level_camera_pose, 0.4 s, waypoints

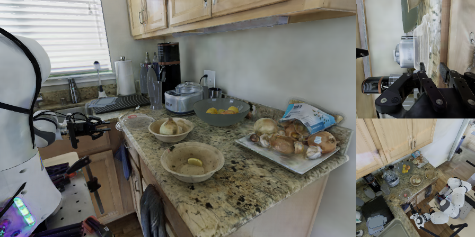R -397 392 933, 95 3 31, -3 100 -1, 34. Camera 402, -1 36 93, 100 4 0
R401598483595503531497600499034

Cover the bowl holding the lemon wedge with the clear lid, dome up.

R411599486595504530496600499035
